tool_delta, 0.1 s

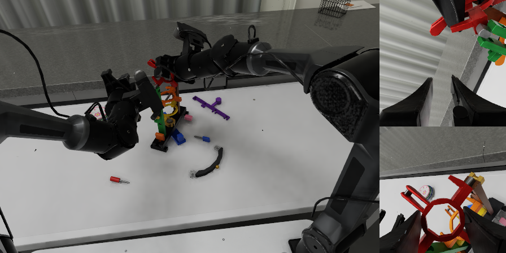R -77 373 584, -66 56 49, 75 54 39, 48. L -172 370 550, -1 7 100, 33 94 -7, 24. Camera 582, -3 70 72, 100 4 0

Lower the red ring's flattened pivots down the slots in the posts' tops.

R497502503500499501456 L500500500500500500501
